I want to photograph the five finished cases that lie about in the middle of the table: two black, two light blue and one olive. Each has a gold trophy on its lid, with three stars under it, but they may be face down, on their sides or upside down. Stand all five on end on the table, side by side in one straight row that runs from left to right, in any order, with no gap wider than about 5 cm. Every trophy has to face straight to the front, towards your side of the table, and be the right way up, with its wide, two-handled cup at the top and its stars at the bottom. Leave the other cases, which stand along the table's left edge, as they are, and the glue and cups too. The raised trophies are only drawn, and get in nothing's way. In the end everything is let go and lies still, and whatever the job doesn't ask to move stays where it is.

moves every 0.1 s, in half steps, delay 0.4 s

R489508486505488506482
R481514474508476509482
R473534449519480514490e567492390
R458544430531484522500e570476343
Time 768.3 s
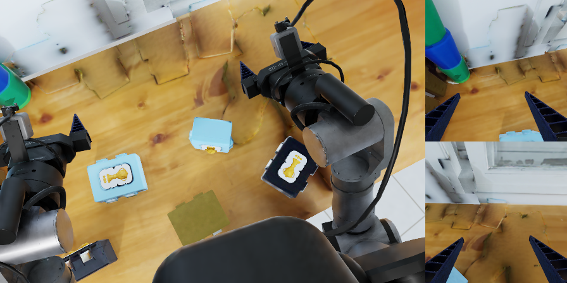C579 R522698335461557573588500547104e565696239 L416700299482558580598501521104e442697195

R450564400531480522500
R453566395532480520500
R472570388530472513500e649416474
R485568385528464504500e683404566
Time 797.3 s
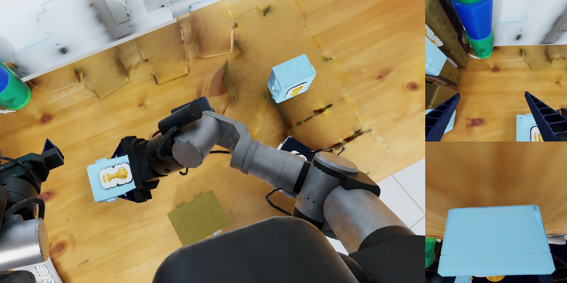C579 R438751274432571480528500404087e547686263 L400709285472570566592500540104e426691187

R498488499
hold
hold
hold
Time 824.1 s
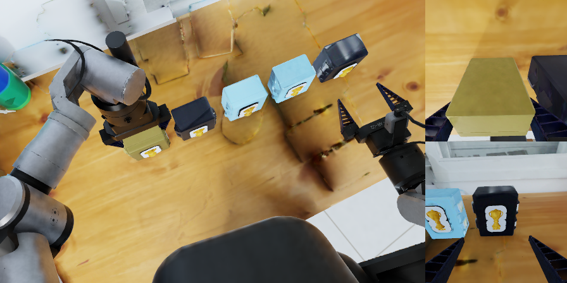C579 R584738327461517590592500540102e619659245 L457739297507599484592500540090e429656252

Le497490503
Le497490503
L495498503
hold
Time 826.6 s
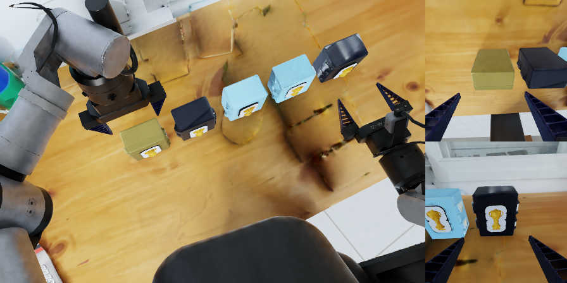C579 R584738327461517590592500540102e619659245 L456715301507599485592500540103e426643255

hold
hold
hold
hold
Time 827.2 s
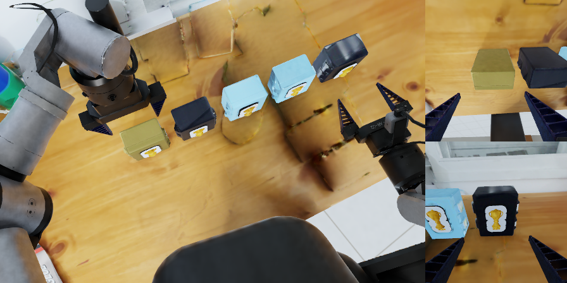C579 R584738327461517590592500540102e619659245 L456715300507599484592500540103e426643255

done
